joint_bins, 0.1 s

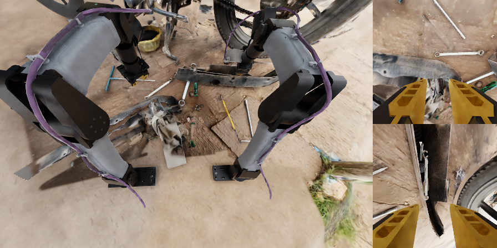R joints -6 125 120 -58 4 -87, 527 -305 176, 45 -12 -89, 88 -14 46, 50. L joints -9 118 114 -79 -11 -51, 422 202 193, 15 16 -97, 67 -74 -2, 35. Camera 60 3 589, 33 -3 -94, -4 -100 2

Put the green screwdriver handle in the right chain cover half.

138 119 115 132 131 162 135 128 128 128 128 128 128 98
